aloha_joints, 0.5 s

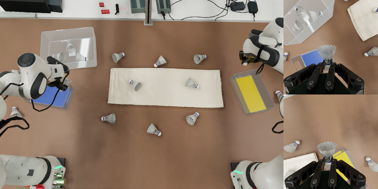R joints 13 22 -17 -113 9 134 5, 608 -561 134, 2 0 -100, -24 -97 0, 24. L joints -4 -11 -5 -152 0 144 23, 423 473 161, 2 0 -100, -48 -88 -1, 22. Camera 11 14 1241, 33 2 -94, 2 -100 -1
[-0.067, -0.193, -0.080, -2.656, -0.003, 2.518, 0.395, 0.25, 0.225, 0.387, -0.295, -1.974, 0.163, 2.341, 0.090, 0.27]

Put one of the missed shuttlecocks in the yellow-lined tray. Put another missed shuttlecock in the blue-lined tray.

[0.104, -0.061, 0.037, -2.658, 0.034, 2.630, 0.286, 0.00, 0.242, 0.212, -0.386, -2.312, 0.143, 2.487, 0.348, 0.00]
